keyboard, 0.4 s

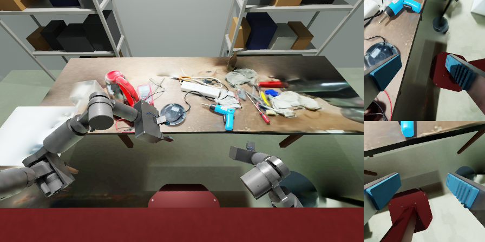R 259 624 230, 11 89 44, 97 1 -26, 74. L -65 557 308, 56 82 13, 22 0 -97, 74. Base. Head 0 57. Camera 729, -1 84 54, 100 1 0

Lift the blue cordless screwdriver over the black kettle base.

B 20 -1 0.0
